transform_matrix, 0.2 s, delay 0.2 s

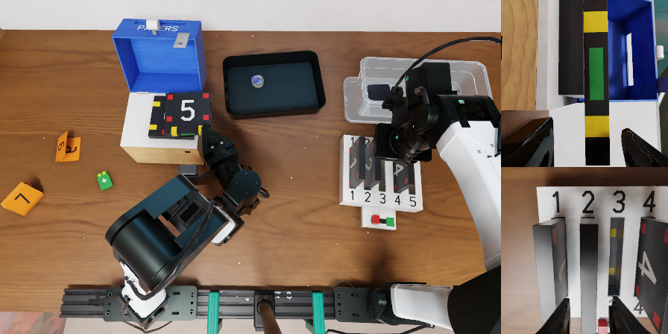R 314 -253 155, 18 -2 -98, -10 -100 0, 24. L 360 132 134, 88 48 -1, 2 -1 100, 44. Camera 62 33 786, 32 0 -95, 1 -100 0
right matrix: 0.978 -0.098 0.182 0.314 -0.096 -0.995 -0.020 -0.253 0.183 0.002 -0.983 0.155; gripper: 0.024
left matrix: -0.483 0.016 0.876 0.360 0.876 -0.013 0.483 0.132 0.019 1.000 -0.008 0.134; gripper: 0.044

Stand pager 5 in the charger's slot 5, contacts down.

right matrix: 0.978 -0.098 0.182 0.314 -0.096 -0.995 -0.019 -0.253 0.183 0.002 -0.983 0.155
left matrix: -0.463 0.002 0.887 0.382 0.887 -0.001 0.463 0.135 0.002 1.000 -0.001 0.140; gripper: 0.045
